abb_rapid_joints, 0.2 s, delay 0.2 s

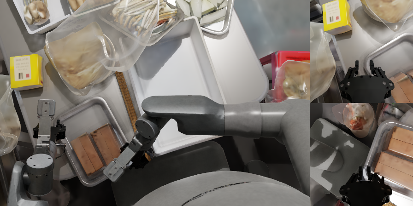R joints 37 13 -82 -86 -9 28 62, 194 116 34, -32 41 -85, 84 55 -5, 14. L joints 22 41 6 -115 -28 51 6, 373 307 70, 59 0 -81, -29 -93 -21, 30. Camera 175 42 1088, 17 -5 -98, -29 -96 0
T_ROB_R: MoveAbsJ [37.1,12.7,-82.1,-86.3,-8.7,28.4,62.1], vmax, fine, tool0;
T_ROB_R: g_MoveTo 13.8;
T_ROB_L: MoveAbsJ [22.0,41.3,6.2,-115.0,-28.0,51.3,6.1], vmax, fine, tool0;
T_ROB_L: g_MoveTo 29.5;

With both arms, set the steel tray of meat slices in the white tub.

T_ROB_R: MoveAbsJ [37.2,12.8,-82.2,-86.3,-8.7,28.3,62.1], vmax, fine, tool0;
T_ROB_R: g_MoveTo 0.0;
T_ROB_L: MoveAbsJ [21.8,42.3,7.0,-114.8,-29.5,50.7,7.2], vmax, fine, tool0;
T_ROB_L: g_MoveTo 28.4;
